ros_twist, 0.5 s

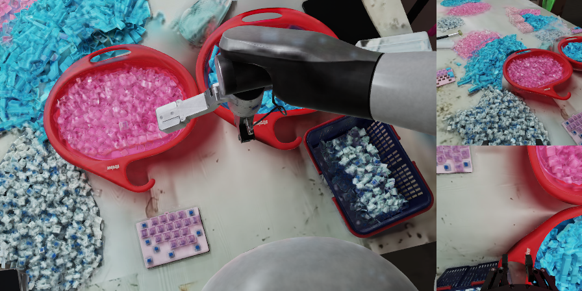R 414 -59 186, 0 0 -100, 100 1 0, 25. L 248 435 269, 74 -30 -60, -36 -93 2, 69. Camera 130 48 1072, 28 -6 -96, -22 -98 0

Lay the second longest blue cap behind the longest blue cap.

right_twist: {linear: {x: 0.176, y: -0.066, z: -0.076}, angular: {x: 0.07, y: -0.02, z: 0.01}}
right_gripper: {position: 0.026}
left_twist: {linear: {x: 0.000, y: 0.000, z: 0.000}, angular: {x: 0.00, y: 0.00, z: 0.00}}
left_gripper: {position: 0.069}
